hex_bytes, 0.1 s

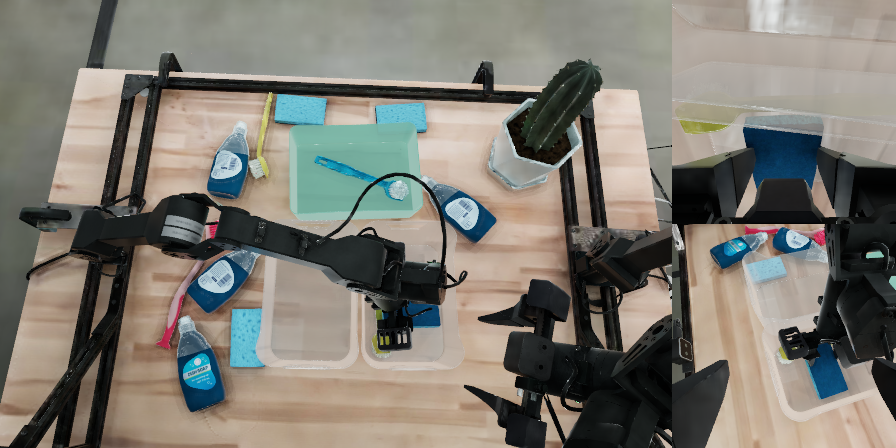R 180 636 30, -65 73 20, 28 -1 96, 79. L 116 901 123, 32 94 -15, 0 16 99, 52. Camera 939, 0 95 30, 100 0 0

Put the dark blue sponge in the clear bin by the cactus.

8008008008008008000158057FC8197F48058041B7
